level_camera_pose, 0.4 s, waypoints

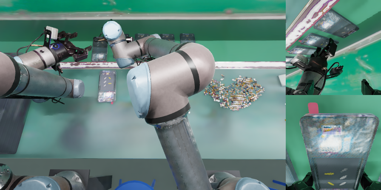R -129 773 694, 0 83 55, -100 0 1, 88. L -271 593 544, 57 34 75, -72 -23 65, 87. Camera 780, -1 91 42, 100 1 0
R468693424500583555400500501088 L432648386557534575428477565087

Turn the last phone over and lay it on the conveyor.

R468688424500583555400500501088 L432648386557534575428477565088
